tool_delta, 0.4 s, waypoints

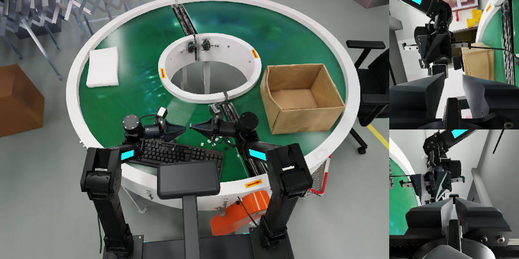R -19 691 488, -99 -8 6, 8 -99 -10, 4. L -65 737 511, 99 -1 11, -1 99 17, 25. Camera 961, -2 82 57, 100 3 0

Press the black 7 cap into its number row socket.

R489471497510504589496 L501503505500504503501
